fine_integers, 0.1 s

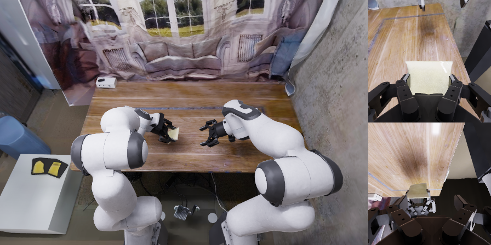R 404 -58 230, 1 78 -62, -100 1 1, 85. L 452 91 168, -4 -77 -63, -99 9 -6, 62. Camera -161 35 1229, 55 0 -84, 0 -100 0
40448,-5803,22970,-16671,16988,8176,8490,45250,9069,16766,15916,-17964,8150,6164

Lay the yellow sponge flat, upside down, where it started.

42259,-2859,21199,-15640,15731,9353,8491,44861,9591,19660,14500,-15893,9716,2141
